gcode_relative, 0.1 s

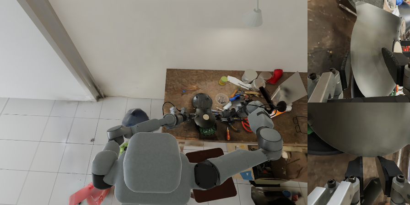R 433 -465 33, 8 55 -83, 99 9 15, 20. L 428 -307 59, 30 -76 -58, 3 -60 80, 41. Camera -22 -10 1233, 43 3 -90, 4 -100 -1

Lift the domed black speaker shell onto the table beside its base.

T1 G91 G1 X-0.2 Y-0.3 Z2.7 A0.0 B0.0 C0.0 S19.8
T2 G91 G1 X-0.4 Y0.1 Z2.7 A0.0 B0.1 C0.1 S36.1
